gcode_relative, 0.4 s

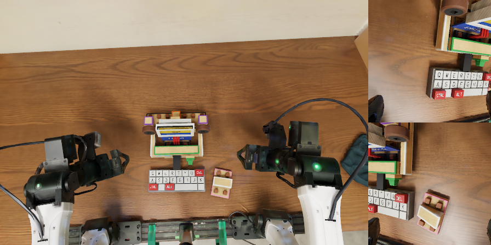R 205 -207 201, 35 37 -86, 2 -92 -39, 92. L 201 206 198, 37 -35 -86, 12 -90 41, 92. Camera 48 -5 911, 35 0 -94, -4 -100 -1

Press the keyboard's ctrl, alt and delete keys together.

M2
